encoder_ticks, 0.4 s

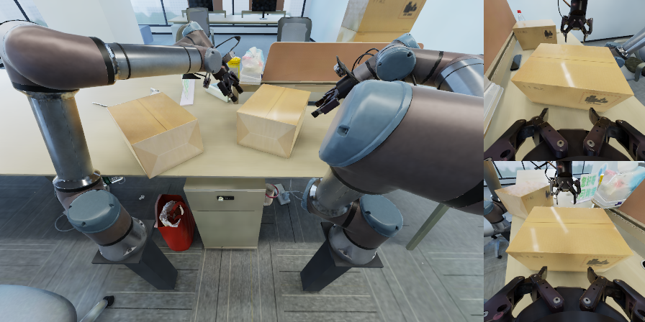R joints 59 -116 117 -86 -51 82, 396 -304 156, 25 57 -78, 91 -40 0, 87. L joints 54 -73 83 -116 -126 -115, 525 5 151, -17 -59 -79, -96 27 0, 88. Camera -278 -18 514, 72 1 -69, 1 -100 0
2722,727,3384,1071,1463,2980,87,2658,1220,2995,728,618,743,88

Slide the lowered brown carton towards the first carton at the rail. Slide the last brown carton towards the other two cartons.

2718,728,3322,1135,1463,2975,88,2661,1203,2958,770,623,723,88
